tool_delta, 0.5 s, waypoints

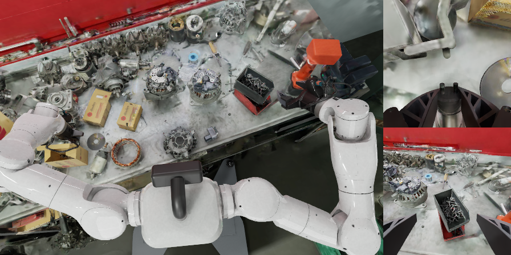R 341 802 439, -38 58 72, 89 0 46, 80. L -549 1127 361, 1 100 1, 100 -1 -9, 30. Camera 1150, -1 94 35, 100 1 0

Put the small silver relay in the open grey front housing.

L513498307501501516470
